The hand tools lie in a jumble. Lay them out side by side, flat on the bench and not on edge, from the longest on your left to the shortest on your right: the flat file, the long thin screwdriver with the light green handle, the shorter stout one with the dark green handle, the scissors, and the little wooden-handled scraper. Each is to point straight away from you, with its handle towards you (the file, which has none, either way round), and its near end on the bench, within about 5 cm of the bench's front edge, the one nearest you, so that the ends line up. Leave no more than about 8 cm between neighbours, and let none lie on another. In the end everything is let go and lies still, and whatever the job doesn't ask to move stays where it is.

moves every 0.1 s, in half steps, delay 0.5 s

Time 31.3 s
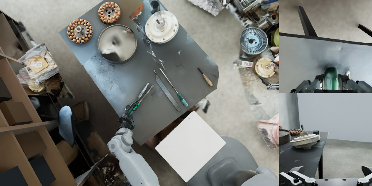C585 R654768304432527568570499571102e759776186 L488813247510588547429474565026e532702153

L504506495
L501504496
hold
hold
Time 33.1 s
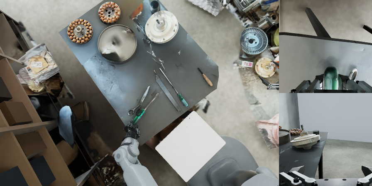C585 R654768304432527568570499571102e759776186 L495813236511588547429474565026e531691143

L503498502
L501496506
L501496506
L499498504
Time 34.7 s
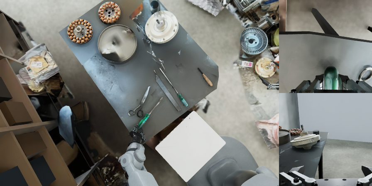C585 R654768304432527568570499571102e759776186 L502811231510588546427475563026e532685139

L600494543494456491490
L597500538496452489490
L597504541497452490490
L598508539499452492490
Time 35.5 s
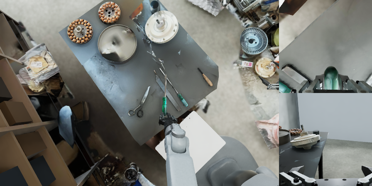C585 R654768304432527568570499571102e759776186 L538802250492591541401489504026e541675151

L589522548505462496490
L575528540504474495490
L556532532502486497490e511558538
L523530520503494500490e491556518
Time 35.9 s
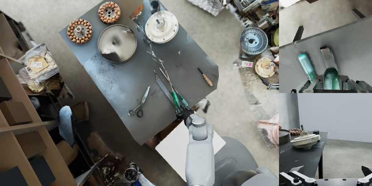C585 R654768304432527568570499571102e759776186 L557804258483591538406496467026e549677165

L511530508
L498518503
L498514503
L499506504500500500514e479532494
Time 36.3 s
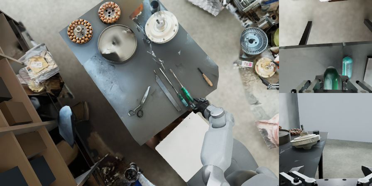C585 R654768304432527568570499571102e759776186 L575809266477591535416499446026e557684179

L499502502500500500510e474536491
L500500500501500498508
hold
hold
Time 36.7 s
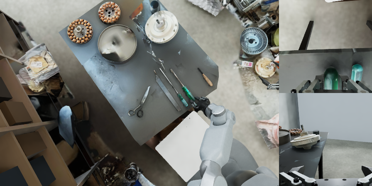C585 R654768304432527568570499571102e759776186 L577814268476591535417500445026e556691181

hold
hold
L488478499
L478452496
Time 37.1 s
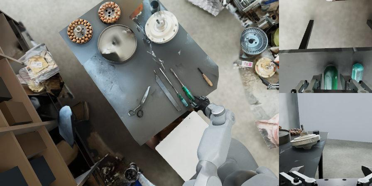C585 R654768304432527568570499571102e759776186 L576814268476590536417500445034e553695180

L436448492496516499500
L403464482491534498500
L374478477493540500500
L382482480496544499500
L386488481496546499492
L388490482497546498492
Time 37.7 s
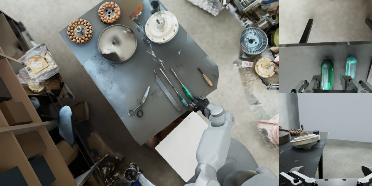C585 R654768304432527568570499571102e759776186 L573808268478591536415500448034e550692176

L385492483500546500494e489486472
L382496483501546498500e503484492
L379498484502548501500
L372498486506546502500
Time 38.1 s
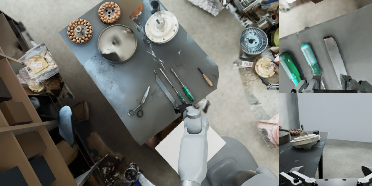C585 R654768304432527568570499571102e759776186 L552804264492593536402499479033e541688162

L377506487507538500500
L380510489506532502500e503554532
L406514499505522504500e507556538
L424516505505512504500
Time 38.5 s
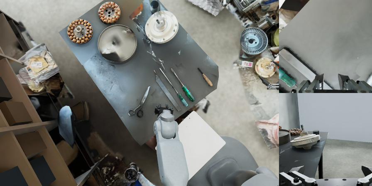C585 R654768304432527568570499571102e759776186 L531803260508593537401502517027e538688157

L461508505503504502500
L480500503
L495492506
L498498503
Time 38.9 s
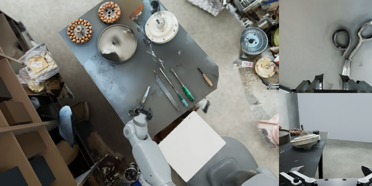C585 R654768304432527568570499571102e759776186 L510806257520591536411502545027e537696161

hold
hold
hold
L507520510
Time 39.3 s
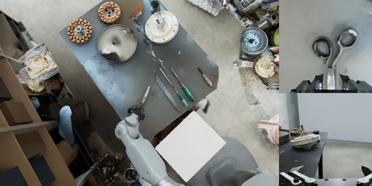C585 R654768304432527568570499571102e759776186 L503807258520591537412500548027e537702164

L513542520
L515544519
L506528515
L498512513
L500510510
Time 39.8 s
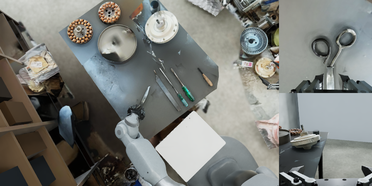C585 R654768304432527568570499571102e759776186 L503808258520591537412499548027e538703164

L501504506501498498473
L503502502500498500473
L500500500500500500484
L501500498500500500486
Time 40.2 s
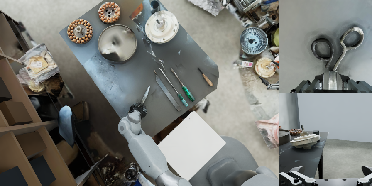C585 R654768304432527568570499571102e759776186 L506815261520591537412500548027e539709168

L498496499500500500486
L500494500500500500486
L498478499
L497460500
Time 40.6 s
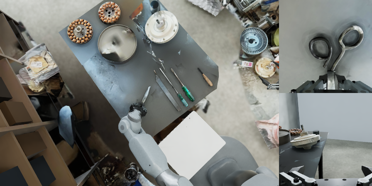C585 R654768304432527568570499571102e759776186 L506816262520591537412500547015e540710168

L497446500
L500442500
L500464500
L500488500
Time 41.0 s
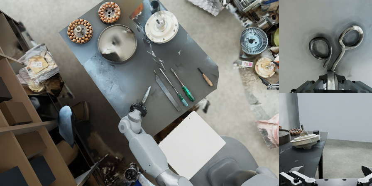C585 R654768304432527568570499571102e759776186 L506816262520591537412500547015e540709168

L501502496
hold
hold
hold
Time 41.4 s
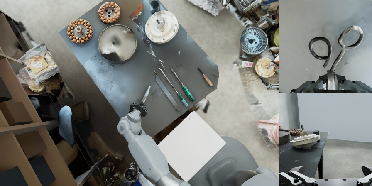C585 R654768304432527568570499571102e759776186 L506806262520591537412500547015e539703166

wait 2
L528490513498490499490
L556482525497480500490
L596476543497470498490
L615484544494462495490
L625492544495458494490
L619494542496456495490e538456529
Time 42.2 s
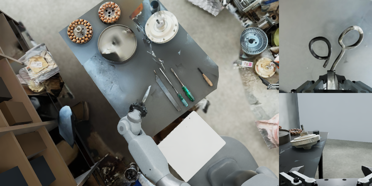C585 R654768304432527568570499571102e759776186 L506805262519591537411500545015e539701166

L615498540498454496490e547460541
L607502538497452500490
L606510536498452496490
L609508542502452497490
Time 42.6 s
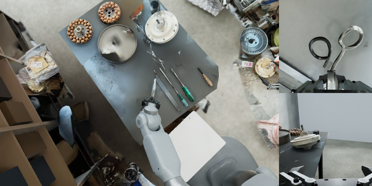C585 R654768304432527568570499571102e759776186 L522801270509592538402501519015e542691166

L606514543504452498490
L610520541505454496490
L606530543508458496490
L600534543507460498490e544562554
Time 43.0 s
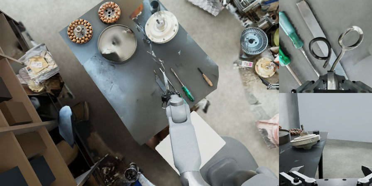C585 R654768304432527568570499571102e759776186 L543800279496592539402504482015e550686173

L576542533504472498490e529572542
L558546526505484496490
L519538515503490500490
L508532506
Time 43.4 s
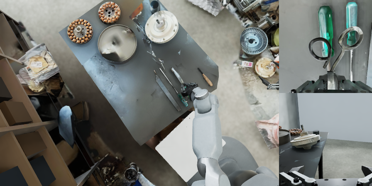C585 R654768304432527568570499571102e759776186 L564803288484591539415507448015e560689183

L496520505e484542498
L499514502e480540493
L503506500501498498514
L502500501501500498511
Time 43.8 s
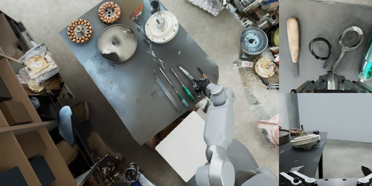C585 R654768304432527568570499571102e759776186 L579812294478590538425510435015e566700191

L503502500500500500509
Le492514497
Le492514497
hold
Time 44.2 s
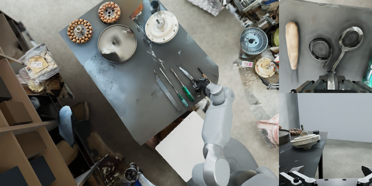C585 R654768304432527568570499571102e759776186 L579815294478590538426510434015e565707192

hold
hold
L500464500
L501432498
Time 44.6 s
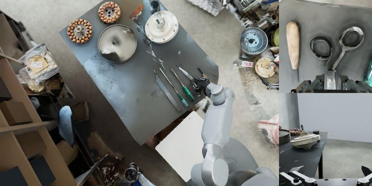C585 R654768304432527568570499571102e759776186 L579815295478589539426510434024e564709191

L515402484501500498535
L526398462500502500535e465444466
L530416457500502500525e467460467
L532442461501502498508
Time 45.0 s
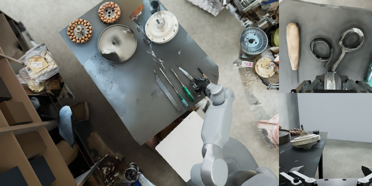C585 R654768304432527568570499571102e759776186 L579815294478590538426510434024e564708191

L521476476
L510492490
L502502497
hold
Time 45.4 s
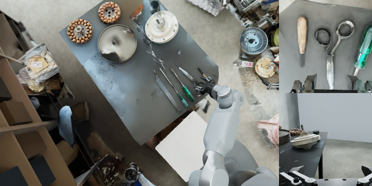C585 R654768304432527568570499571102e759776186 L581796290477589539426510433055e560698186

hold
hold
hold
hold
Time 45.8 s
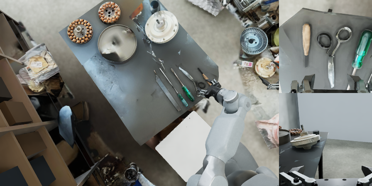C585 R654768304432527568570499571102e759776186 L584790286478589539426511434059e557695184

hold
hold
hold
hold
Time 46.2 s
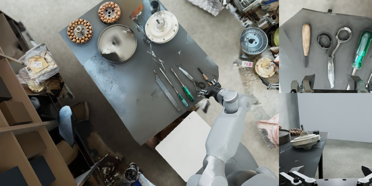C585 R654768304432527568570499571102e759776186 L584791286478589539426511434059e557695184

hold
hold
hold
hold
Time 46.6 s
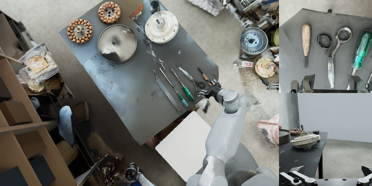C585 R654768304432527568570499571102e759776186 L584791286478589539426511434059e557695184

done
